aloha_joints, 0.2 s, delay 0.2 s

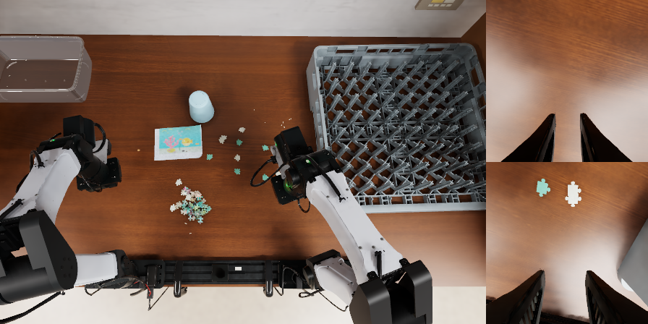R joints 20 76 52 -63 0 1, 207 -174 100, 6 2 -100, 31 -95 0, 37. L joints 13 89 52 -54 -2 -2, 237 307 56, -2 3 -100, 25 -97 -3, 23. Camera 32 -45 885, 30 -1 -95, 0 -100 1
[0.223, 1.548, 0.905, -0.942, -0.042, -0.035, 0.25, 0.356, 1.321, 0.907, -1.093, 0.004, 0.024, 0.40]

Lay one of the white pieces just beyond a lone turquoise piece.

[0.407, 1.603, 1.023, -0.983, -0.026, 0.079, 0.25, 0.442, 1.546, 1.058, -1.027, 0.008, -0.031, 0.39]
